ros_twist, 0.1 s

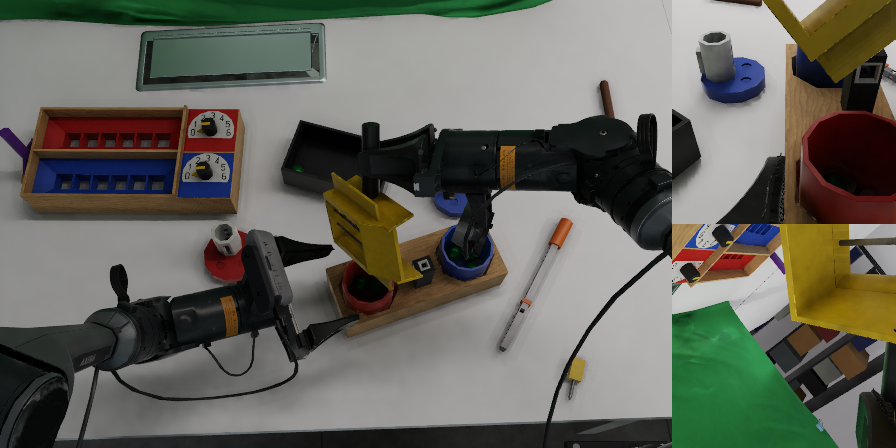R 310 -13 265, 21 94 -28, -70 34 62, 17. L 229 34 107, 29 -90 -34, -95 -30 -2, 85. Camera -13 15 858, 39 2 -92, -4 -100 -4

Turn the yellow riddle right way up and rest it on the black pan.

right_twist: {linear: {x: 0.000, y: 0.000, z: 0.000}, angular: {x: 0.00, y: 0.00, z: 0.00}}
right_gripper: {position: 0.003}
left_twist: {linear: {x: -0.002, y: 0.002, z: 0.004}, angular: {x: 0.00, y: -0.04, z: -0.02}}
left_gripper: {position: 0.086}
